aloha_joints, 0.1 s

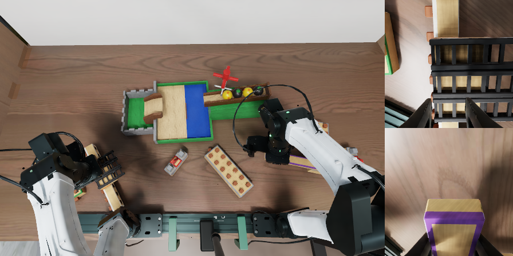R joints 13 91 56 -66 12 -65, 220 -236 85, -13 -24 -96, 97 -21 -8, 31. L joints 34 63 45 -62 0 4, 158 362 132, 14 10 -99, 52 -86 -1, 29. Camera 60 37 806, 34 2 -94, 0 -100 -2
[0.594, 1.102, 0.788, -1.083, -0.008, 0.074, 0.31, 0.231, 1.589, 0.984, -1.146, 0.206, -1.134, 0.34]

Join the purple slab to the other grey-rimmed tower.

[0.594, 1.102, 0.788, -1.083, -0.008, 0.074, 0.31, 0.382, 1.502, 1.014, -1.229, 0.202, -1.094, 0.20]
